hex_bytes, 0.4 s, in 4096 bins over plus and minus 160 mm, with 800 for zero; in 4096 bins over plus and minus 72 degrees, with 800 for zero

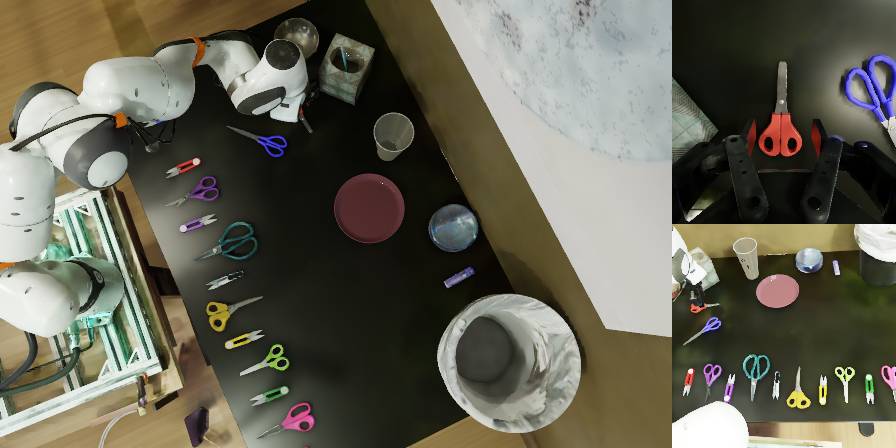R -116 1363 485, 1 100 2, -83 2 -56, 61. Camera 1414, -1 99 13, 100 1 0

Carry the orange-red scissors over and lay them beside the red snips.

8058088AB7FF8057FA52F
